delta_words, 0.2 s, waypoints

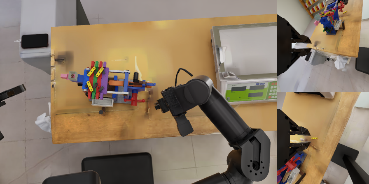R 103 1021 174, -8 98 16, -90 0 -44, 27. L -454 893 204, 28 82 51, -90 41 -17, 21. Camera 1113, 0 98 21, 100 0 0

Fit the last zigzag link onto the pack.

R right 1 down 12 near 1 tipaway 0 open 1 L right 0 open 1
